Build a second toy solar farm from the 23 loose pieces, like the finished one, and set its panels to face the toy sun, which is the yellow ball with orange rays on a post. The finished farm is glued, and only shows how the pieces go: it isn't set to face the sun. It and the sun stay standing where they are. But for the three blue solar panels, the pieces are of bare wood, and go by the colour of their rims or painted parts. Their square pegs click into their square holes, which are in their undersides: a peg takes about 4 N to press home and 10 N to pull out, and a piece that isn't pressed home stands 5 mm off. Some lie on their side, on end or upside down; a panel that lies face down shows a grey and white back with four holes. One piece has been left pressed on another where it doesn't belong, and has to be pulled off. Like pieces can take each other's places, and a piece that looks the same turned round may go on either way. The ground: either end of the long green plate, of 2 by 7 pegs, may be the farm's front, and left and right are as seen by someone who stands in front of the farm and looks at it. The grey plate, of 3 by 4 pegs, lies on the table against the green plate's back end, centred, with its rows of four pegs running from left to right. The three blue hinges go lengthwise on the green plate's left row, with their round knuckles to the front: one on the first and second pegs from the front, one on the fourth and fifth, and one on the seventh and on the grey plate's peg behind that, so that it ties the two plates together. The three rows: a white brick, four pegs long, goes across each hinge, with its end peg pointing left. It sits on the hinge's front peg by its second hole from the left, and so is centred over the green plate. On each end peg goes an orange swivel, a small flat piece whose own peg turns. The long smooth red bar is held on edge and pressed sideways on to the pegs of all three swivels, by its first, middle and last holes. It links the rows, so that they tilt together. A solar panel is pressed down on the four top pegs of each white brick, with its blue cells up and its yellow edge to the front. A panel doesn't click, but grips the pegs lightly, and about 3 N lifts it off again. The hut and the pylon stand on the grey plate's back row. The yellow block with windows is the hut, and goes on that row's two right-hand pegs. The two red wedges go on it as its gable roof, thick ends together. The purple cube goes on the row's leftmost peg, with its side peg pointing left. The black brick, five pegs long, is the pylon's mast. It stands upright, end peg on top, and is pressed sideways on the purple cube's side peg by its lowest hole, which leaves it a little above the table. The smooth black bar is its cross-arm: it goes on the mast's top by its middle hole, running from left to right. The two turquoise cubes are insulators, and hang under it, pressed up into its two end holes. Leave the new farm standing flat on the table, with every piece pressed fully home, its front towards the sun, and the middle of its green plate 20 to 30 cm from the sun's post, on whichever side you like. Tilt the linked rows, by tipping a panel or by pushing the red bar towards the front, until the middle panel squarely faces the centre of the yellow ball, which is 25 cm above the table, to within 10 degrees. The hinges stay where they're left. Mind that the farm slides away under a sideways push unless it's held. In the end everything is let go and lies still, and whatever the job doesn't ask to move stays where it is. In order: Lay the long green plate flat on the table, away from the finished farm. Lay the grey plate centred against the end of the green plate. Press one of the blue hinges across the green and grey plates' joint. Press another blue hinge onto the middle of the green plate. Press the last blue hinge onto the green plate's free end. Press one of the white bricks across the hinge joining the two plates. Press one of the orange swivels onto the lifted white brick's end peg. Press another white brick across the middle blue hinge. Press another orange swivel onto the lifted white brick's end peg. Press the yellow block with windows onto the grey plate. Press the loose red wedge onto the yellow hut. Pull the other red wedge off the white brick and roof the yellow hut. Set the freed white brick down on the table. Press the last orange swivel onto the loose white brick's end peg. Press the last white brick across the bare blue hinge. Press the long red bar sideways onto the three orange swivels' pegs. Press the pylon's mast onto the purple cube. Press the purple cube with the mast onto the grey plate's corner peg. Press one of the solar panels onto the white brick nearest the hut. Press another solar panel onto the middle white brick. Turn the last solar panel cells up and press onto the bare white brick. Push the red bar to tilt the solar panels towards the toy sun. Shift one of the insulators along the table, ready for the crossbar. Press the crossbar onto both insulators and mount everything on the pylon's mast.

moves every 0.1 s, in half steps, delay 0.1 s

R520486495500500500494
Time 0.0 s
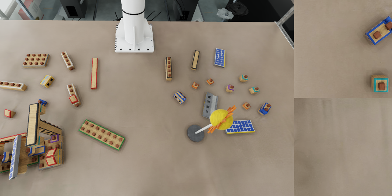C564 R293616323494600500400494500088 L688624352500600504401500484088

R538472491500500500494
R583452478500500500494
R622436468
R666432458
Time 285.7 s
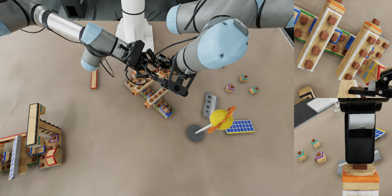C564 R518632347583554488462539416032 L523614338483587546409469526042

R504498480512506506490 L591482492467500487500
R507498459520512510490 L625512507455500484500
R510504429543528521490 L659540522447500481500
R513508403562540532490 L682558533442500481500
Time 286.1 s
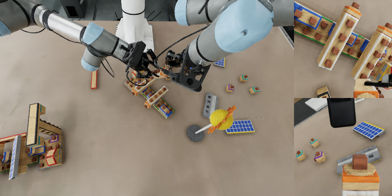C564 R519632346582556488460541418032 L533611336488592536407476529042

R516518390580558542490 L681564540445500482500
R517524383590572550490 L675566543450500484500
R516532388596586554490 L651558539458500487500
R514536396597594556490 L631550533465500488500
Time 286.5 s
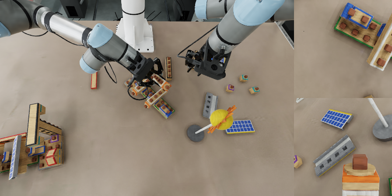C564 R522635334570571491438554443032 L555619339495599514406491533042

R514542409594604557490 L601538527474500492500
R513546421590608559490 L577528521481500493500
R512554437583612558490 L549518514489500496500
R511558448578612556490 L528510511493500499500
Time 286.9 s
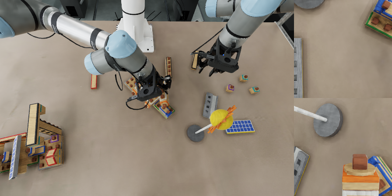C564 R524640323548588499412548496032 L569624342499600502406499533042

R508562465567606552490 L512506507
R505564478559600549490 L504504505
R502564490549586543490 L500502504
R501564502540576537490
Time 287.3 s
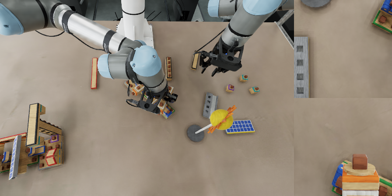C564 R525648319529595510414522547032 L571625343500600500406500533042

R499556507529558528490
R499548512521544521490
R500534513513528514490
R500522509509516509490
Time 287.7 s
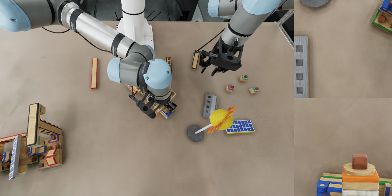C564 R525655319520597516428503569032 L571625344500600499406500533042

R500512504504508505490
R501504502
hold
hold
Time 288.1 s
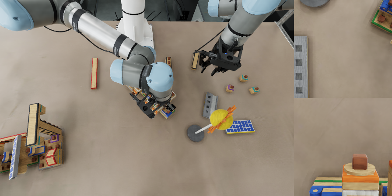C564 R525657320518597518432500573032 L571625344499600499406500534042

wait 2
R516494483
R533490467
R546488452
R551484440
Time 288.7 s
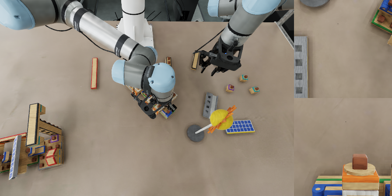C564 R527657319518597518432499573032 L571625344500600499406500534042

R539496448
R527510463
R515512475
R507510486
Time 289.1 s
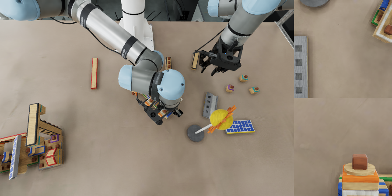C564 R532657313518597518432499573032 L571625344500600500406500534042

R502506490
R499502494
R499500494
R499498494
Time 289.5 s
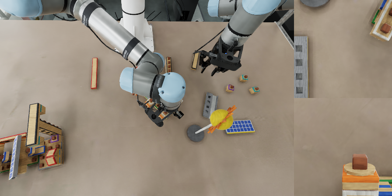C564 R533658312518597518432499573032 L571625344500600500406500534042

R500498496
R498498496
hold
hold
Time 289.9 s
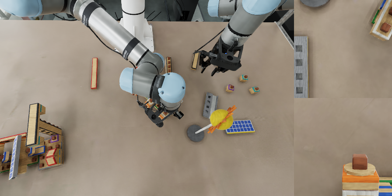C564 R533658312518597518432499573032 L571625344500600500406500534042

hold
hold
R496504500
hold
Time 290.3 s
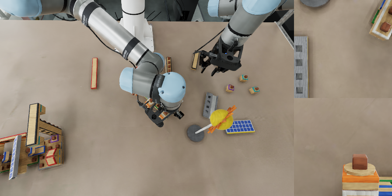C564 R533658312518597518432500573032 L571625344500600499406500534042

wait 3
R500502500
R500504500
R503504501
R503504501
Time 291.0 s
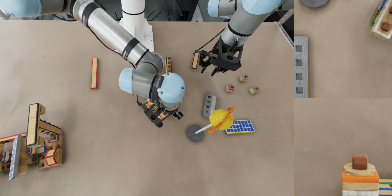C564 R532658312518597518432499573032 L571625344500600499406500534042

R505502502
R505502502
R505502502
R504504503
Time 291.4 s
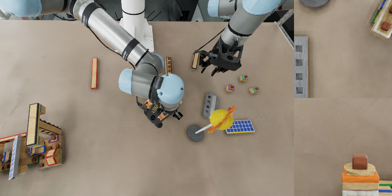C564 R532659311518597518432499573032 L571625344500600499406500534042

R504504503
R502506504
R500500500
R500500500
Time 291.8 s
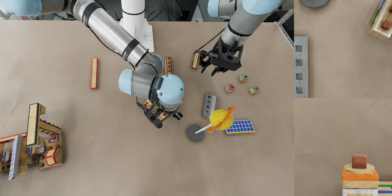C564 R532659311518597518432499573032 L571625344500600499406500534042

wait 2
R503500501
R503502501
R503504501
R503506501
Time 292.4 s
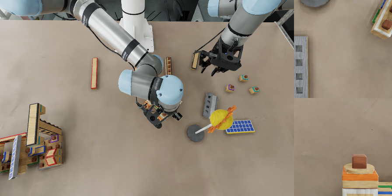C564 R532660311518597518432499573032 L571625344500600499406500534042

R503506501
R503508501
R501508502
R499510503
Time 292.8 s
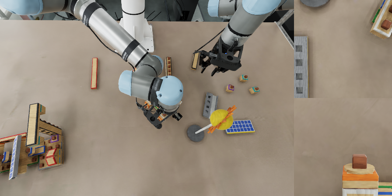C564 R532660311518597518432499573032 L571625344500600499406500534042

R500500500
hold
R498498501
hold
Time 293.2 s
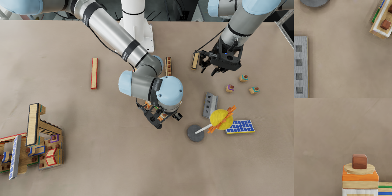C564 R532660311519597518432500573032 L571625344500600499406500534042

hold
R502496499
R502496499
R502496499
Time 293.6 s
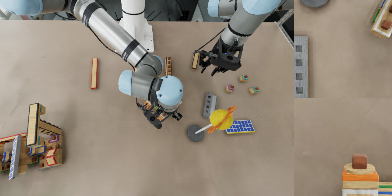C564 R532660311518597518432499573032 L571625344500600499406500534042

R502496499
R502496499
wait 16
R498498501
R498498501
R500498500
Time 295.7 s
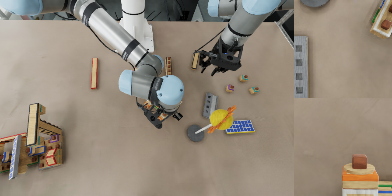C564 R532660311518597518432499573032 L571625344500600500406500534042

R501502502
R501506502
R501508502
R501510502
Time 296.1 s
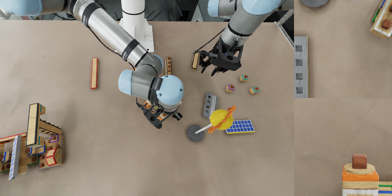C564 R532660311518597518432499573032 L571625344500600500406500534042

R504508503
R504510503
R502512504
R500512504
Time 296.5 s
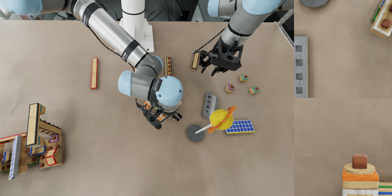C564 R532660311518597518432499573032 L571625344500600500406500534042

R500500500
hold
R500498500
R498496501
R498494501
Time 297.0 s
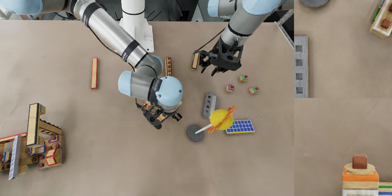C564 R532661311518597518432499573032 L571625344500600500406500534042

R498494501
R500496500
hold
hold
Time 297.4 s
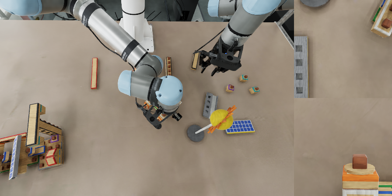C564 R531660311518597518432499573032 L571625344500600500406500534042

hold
R501498502
R501496502
R501494502
R500492500
R500492500
R500492500
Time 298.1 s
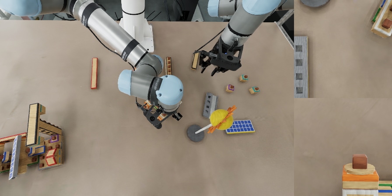C564 R531659311518597518432499573032 L571625344500600500406500534042

R500492500
R500492500
R500492500
R500494500
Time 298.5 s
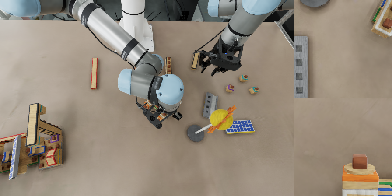C564 R531658311518597518432499573032 L571625344500600500406500534042

R500496500
hold
hold
hold
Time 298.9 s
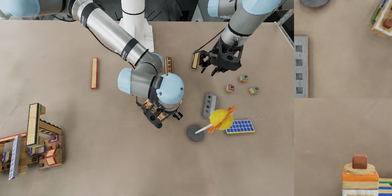C564 R532658311518597518432499573032 L571625344500600500406500534042

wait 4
R501500502
R502500504
R504502503
R504502505
R505502506
R508502507
R509502509
R509502509
R508502507
R508500507
R507500506
R507502506
R507502506
R507504506
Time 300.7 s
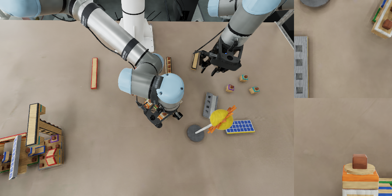C564 R532658311518597518432499573032 L571625344500600500406500534042

R506504504
R504504505
R504504503
R504504503
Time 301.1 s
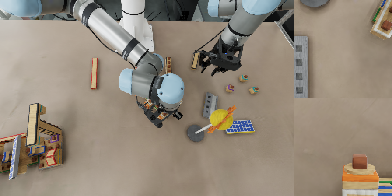C564 R532659311518597518432499573032 L571625344500600500406500534042

R504504503
R502506504
R502506504
R502508504
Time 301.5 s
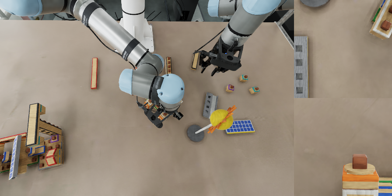C564 R532659311518597518432500573032 L571625344500600500406500534042

R500500500
hold
hold
hold
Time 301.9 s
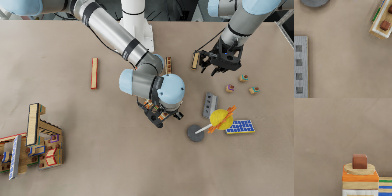C564 R533659311519597518432500573032 L571625344500600500406500534042

R499498503
R499496503
R502492504
R500492504
R500494504
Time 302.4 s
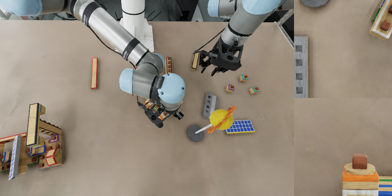C564 R533658311518597518432499573032 L571625344500600500406500534042

R499496503
hold
hold
hold
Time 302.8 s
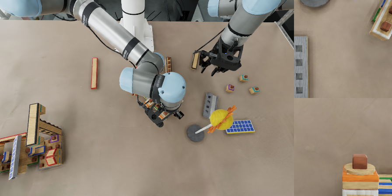C564 R533658312518597518432499573032 L571625344500600500406500534042

hold
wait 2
R495488504
R492474511
R476466525
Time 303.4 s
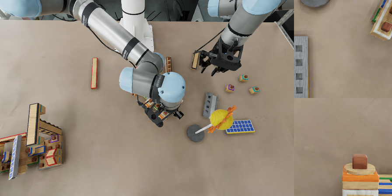C564 R533657312518597518432499573032 L571625344500600500406500534042

R465460539
R456480543
R453502547
R463518538
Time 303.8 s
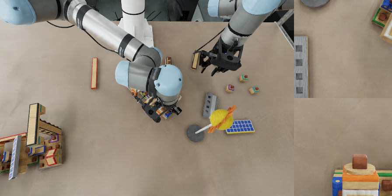C564 R529654315518597518432499573032 L571625344500600500406500534042

R474530530
R484526518
R493518512
R497510508
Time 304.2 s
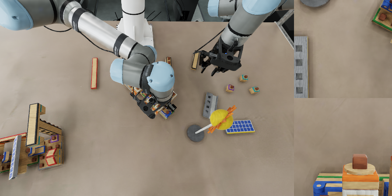C564 R525656319518597518432499573032 L571625344500600500406500534042

R500506504
R502502504
hold
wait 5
R515496480
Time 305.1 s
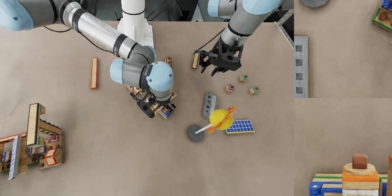C564 R525657320518597518432499573032 L571625344500600500406500534042

R528492462499500503490
R541488447497500504490
R547482436494500505490
R536494445495500504490
R525508459
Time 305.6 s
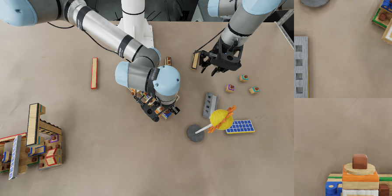C564 R529657315517597517432499573032 L571625344500600500406500534042

R514510473
R506510484
R502504490
R501500493
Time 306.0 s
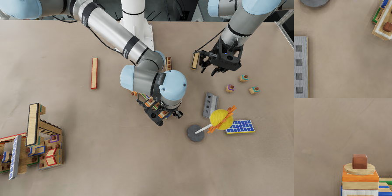C564 R532658312516597516432499573032 L571625344500600500406500534042

R501498493
R500496496
R500496496
R500496496
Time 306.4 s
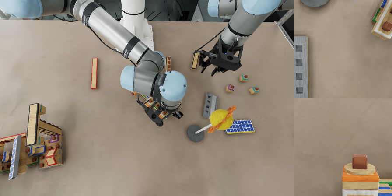C564 R532658312516597516432499573032 L571625344500600500406500534042

R500498496
hold
hold
hold
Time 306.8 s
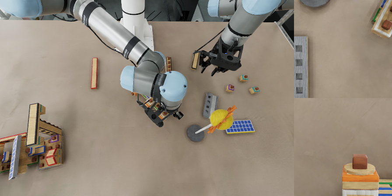C564 R532658311516597516432499573032 L571625344500600500406500534042

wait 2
R499502503
R500504504
R500506504
R500508504
R500510504
R499510503
R499510503
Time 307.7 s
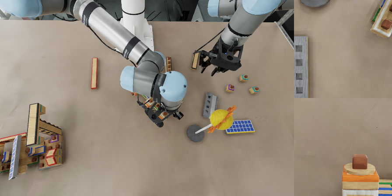C564 R532658311516597516432499573032 L571625344500600500406500534042

R500508504
R502506504
R502508504
R501508506
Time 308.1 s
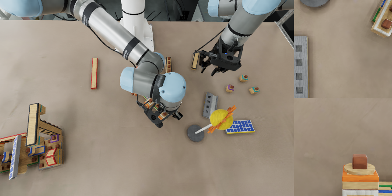C564 R531659311516597516432499573032 L571625344500600500406500534042

R503508505
R500510504
R502508504
R502506504
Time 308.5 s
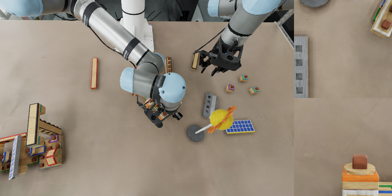C564 R531660311516597516432499573032 L571625344500600500406500534042

R502504504
R502504504
R503502505
R503502505
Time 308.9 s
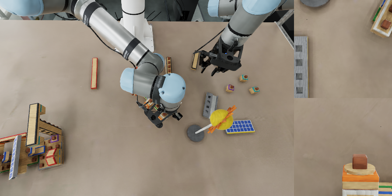C564 R531660311516597516432499573032 L571625344500600500406500534042

R502502504
hold
hold
hold
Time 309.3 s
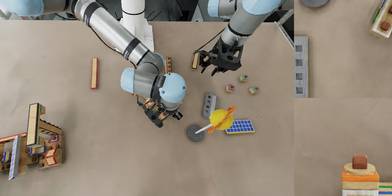C564 R532660311516597516432499573032 L571625344500600500406500534042

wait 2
R500502500
R498504501
R498506501
R498508501
R498510501
R496510502
R496510502
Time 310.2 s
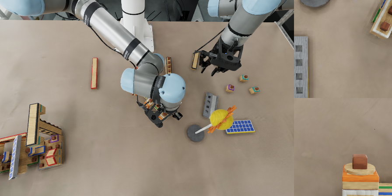C564 R532661311516597516432499573032 L571625344500600500406500534042

R496510502
R496508502
R496508500
R500500500
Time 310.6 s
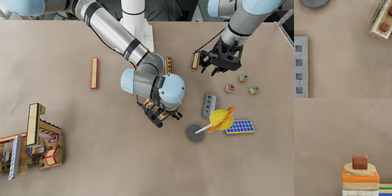C564 R532662312516597516432499573032 L571625344500600500406500534042

hold
R498498501
R498496501
R498494501
R497496499
R496496497
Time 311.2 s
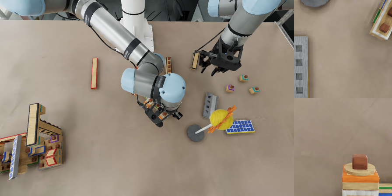C564 R532661312516597516432499573032 L571625344500600500406500534042

R496496497
R496496497
R496496497
R496498497
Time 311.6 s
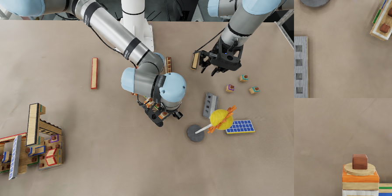C564 R532661312516597516432499573032 L571625344500600500406500534042

R496498497
R496500495
R496500495
R496500495
